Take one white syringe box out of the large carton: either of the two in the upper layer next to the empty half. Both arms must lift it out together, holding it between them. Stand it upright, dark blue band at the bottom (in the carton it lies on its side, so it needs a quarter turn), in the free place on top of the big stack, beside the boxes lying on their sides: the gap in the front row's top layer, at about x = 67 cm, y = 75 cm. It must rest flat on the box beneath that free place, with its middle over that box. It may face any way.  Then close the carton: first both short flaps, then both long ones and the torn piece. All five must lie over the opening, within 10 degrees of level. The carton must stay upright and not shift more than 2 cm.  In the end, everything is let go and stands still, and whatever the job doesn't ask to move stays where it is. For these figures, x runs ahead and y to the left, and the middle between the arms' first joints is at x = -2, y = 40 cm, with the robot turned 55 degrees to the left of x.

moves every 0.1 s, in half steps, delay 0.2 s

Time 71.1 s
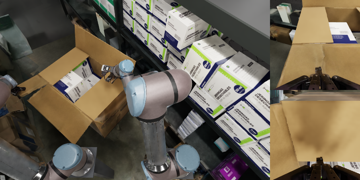C559 R453733418455582536438500422001 L311731390538578549579500438000

L485500455
L493500478
L497502488
L498502494
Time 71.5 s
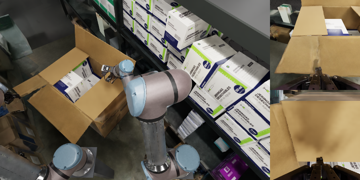C559 R453734418455582536438500422001 L305730376539577550579501438000

hold
hold
hold
hold
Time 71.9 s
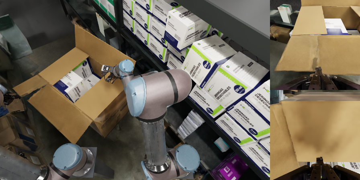C559 R453734417455582536438500422001 L304730375539577550579501438000

hold
R508498499502502500500 L502512502498500500522
R516494495502504502500 L502524502498500500522
R524490494504508504500 L502536502500500500522
R530486494506510504500 L500546500500500500521
R533484492508510505500 L500550500500500500506
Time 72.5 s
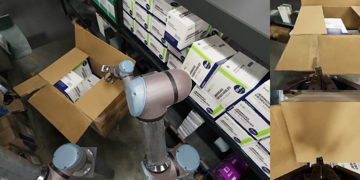C559 R453734417455582536438500422001 L305731375539577550579500438008

R535484492508512507500 L500550500
R528486494508508505500 L500540500
R528486494508510505500 L500540500500500500522
R528484494508510505500 L500542500500500500522
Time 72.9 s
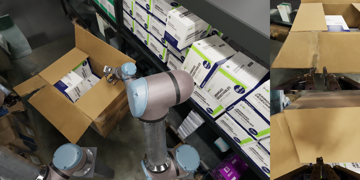C559 R457733416455580540435501424001 L305737375539577550579500438022

R531484492508510505500 L500544500500500500522
R533484492508510505500 L500548500500500500522
R535484492508510505500 L500550500500500500507
R537484492508512507500 L500552500
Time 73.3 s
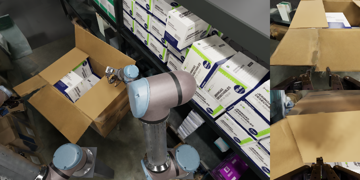C559 R460732415455578544432501427001 L305741375539577550579501438040

R528486494506508504500 L500540500
R528486494508510505500 L500540500500500500522
R528484494508510505500 L500542500500500500522
R531484492508510505500 L500546500500500500522
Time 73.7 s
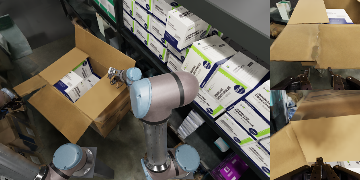C559 R464730414455576547429502430001 L305747375539577550579501438044

R535484492508510505500 L500548500500500500521
R537484492508510507500 L500550500500500500507
R537484492508512507500 L500552500
R528486494508510505500 L500540500
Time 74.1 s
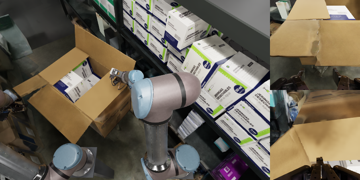C559 R467729412456574551426503433001 L305752375539577550579501438066

R526486494508510505500 L500540500500500500522
R528486494508510505500 L500542500500500500522
R533484492508510505500 L500546500500500500522
R535484492508510505500 L500548500500500500521
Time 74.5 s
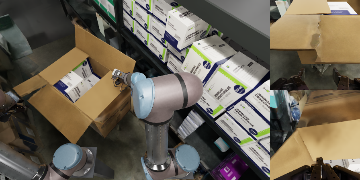C559 R471728411456571555423503436001 L305757375539577550579501438066

R535482490508510507500 L502550500500500500506
R537484490508510507500 L502552500
R528486494506508504500 L502540500
R529486492508510505500 L507526509
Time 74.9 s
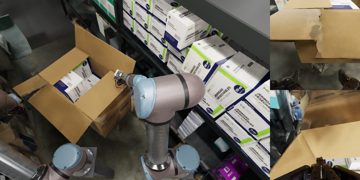C559 R474726410457569559421503439001 L305762375539577550579501438088

R531484492508510505500 L515514519
R535484492508512505500 L522504527
R537482490508512507500 L526498534
R539482490510512507500 L530496536
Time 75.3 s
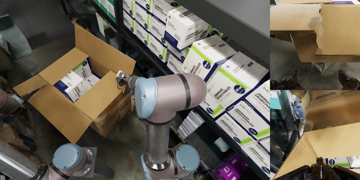C559 R478725409458566562419503442001 L305766375539577550579501438088

R535484492508510507500 L526494534
R534484494508510505500 L518482525
R534484496508510505500 L513470517
R534484498508510505500 L507462510
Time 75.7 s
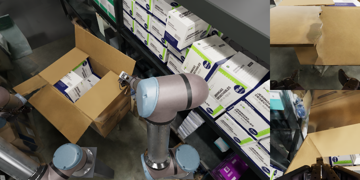C559 R482724408460563566416503446001 L309766379539577550579501438088

R536484498508510505500 L504454506
R538484500508510505500 L504452504
R534484500508510505500 L502454504
R534484506508510505500 L504454504
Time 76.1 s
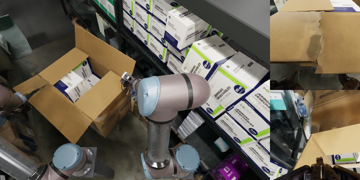C559 R486722407461561569414502449001 L310762381539577550579501438088

R531484512506508504500 L504452506
R533484518506508504500 L506452506
R533486522506508504500 L505450508
R533486524506506504500 L506450506
